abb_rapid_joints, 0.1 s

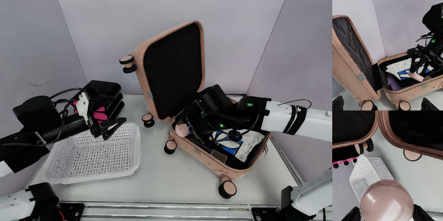R joints 60 85 74 -36 6 94, 225 -55 232, 43 54 -72, -43 -58 -69, 57. L joints -40 41 35 7 17 12, 199 168 346, 54 -84 2, -82 -54 -21, 88. Camera -174 15 670, 75 0 -66, 1 -100 2
T_ROB_R: MoveAbsJ [60.0,84.6,73.7,-35.6,6.4,94.0], vmax, fine, tool0;
T_ROB_R: g_MoveTo 56.8;
T_ROB_L: MoveAbsJ [-40.5,41.3,34.7,7.0,16.5,11.8], vmax, fine, tool0;
T_ROB_L: g_MoveTo 87.8;

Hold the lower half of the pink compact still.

T_ROB_R: MoveAbsJ [66.0,82.0,65.8,-3.3,8.2,96.1], vmax, fine, tool0;
T_ROB_R: g_MoveTo 50.3;
T_ROB_L: MoveAbsJ [-54.7,43.2,29.1,16.8,-6.2,42.8], vmax, fine, tool0;
